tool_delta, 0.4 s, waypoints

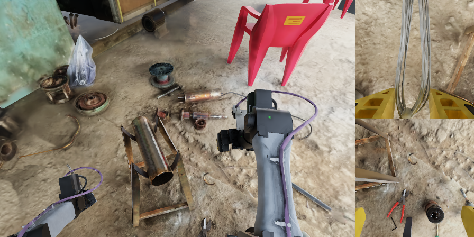R 187 510 381, -3 89 45, 100 0 5, 93. L -416 794 312, -30 85 43, 80 -2 60, 29. Camera 1124, -2 71 70, 100 3 0

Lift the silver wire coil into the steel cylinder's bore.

R500500500 L539519417483494514471
